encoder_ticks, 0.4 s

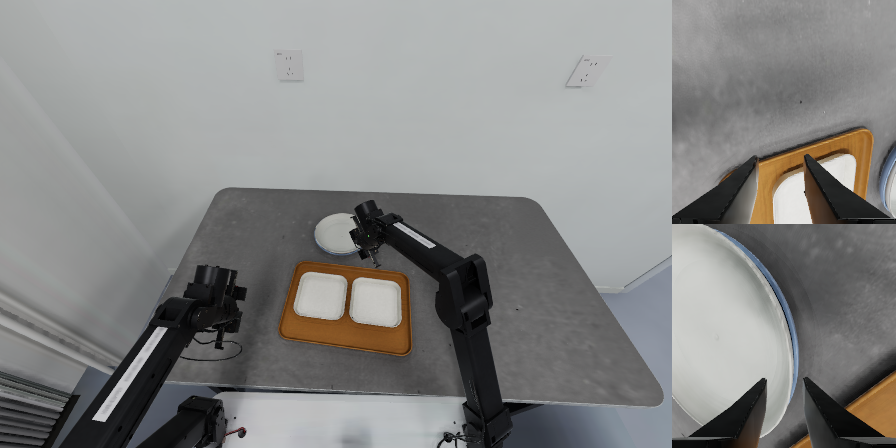R joints 28 129 110 -42 0 89, 494 -42 70, 42 22 -88, -78 -42 -47, 21. L joints -7 56 47 -50 0 -89, 245 266 135, 49 -7 -87, 86 -12 50, 26. Camera -73 23 791, 68 1 -73, 2 -100 0
2368,3514,3304,1574,2052,3060,21,1973,2682,2586,1474,2052,1037,26

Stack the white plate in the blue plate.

2371,3253,3052,1556,2053,3058,22,1973,2682,2586,1474,2052,1037,26
